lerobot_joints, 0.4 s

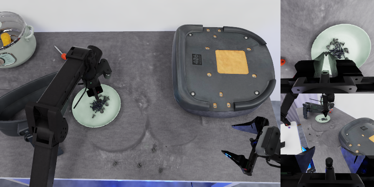R joints -30 70 53 -73 -55 -89, 228 -274 183, 42 71 -57, 86 -50 1, 87. L joints -14 144 133 -79 0 52, 472 197 34, 0 0 -100, -91 -42 0, 13. Camera 11 -17 850, 49 3 -87, 2 -100 -2
{"right_j1.pos": -29.8, "right_j2.pos": 69.7, "right_j3.pos": 53.4, "right_j4.pos": -72.9, "right_j5.pos": -55.2, "right_j6.pos": -89.2, "right_grip.pos": 100, "left_j1.pos": -13.6, "left_j2.pos": 144.4, "left_j3.pos": 133.4, "left_j4.pos": -79.4, "left_j5.pos": 0.1, "left_j6.pos": 52.1, "left_grip.pos": 15}

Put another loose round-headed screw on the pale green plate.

{"right_j1.pos": -29.8, "right_j2.pos": 69.7, "right_j3.pos": 53.4, "right_j4.pos": -72.9, "right_j5.pos": -55.2, "right_j6.pos": -89.2, "right_grip.pos": 100, "left_j1.pos": -15.9, "left_j2.pos": 134.3, "left_j3.pos": 120.0, "left_j4.pos": -76.4, "left_j5.pos": 0.4, "left_j6.pos": 48.6, "left_grip.pos": 39}
